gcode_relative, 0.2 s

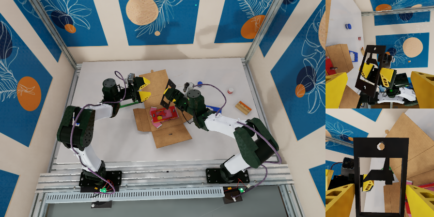R 359 -41 177, 71 65 -29, 8 -48 -88, 71. L 382 69 207, 28 -96 -3, -4 -4 100, 92. Camera -170 -9 956, 50 1 -86, -2 -100 -2

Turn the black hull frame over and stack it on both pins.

T1 G91 G1 X-0.1 Y6.5 Z1.7 A3.9 B1.0 C0.2 S60.4
T2 G91 G1 X4.8 Y-17.1 Z1.0 A-0.1 B-0.2 C0.1 S93.0
